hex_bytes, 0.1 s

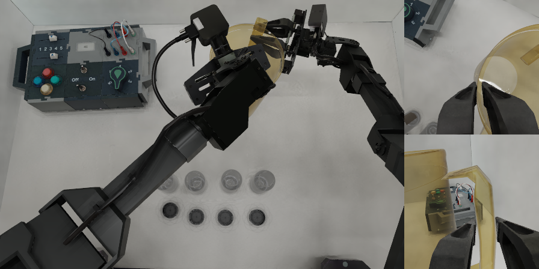R 101 633 413, -96 0 29, 29 0 96, 20. L 2 566 278, -23 87 44, 89 1 46, 6. Camera 835, -4 96 26, 100 4 0

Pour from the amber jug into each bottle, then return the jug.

7E47FB7F28037DF817FFF7EB8018147EC7CC7FCFFF
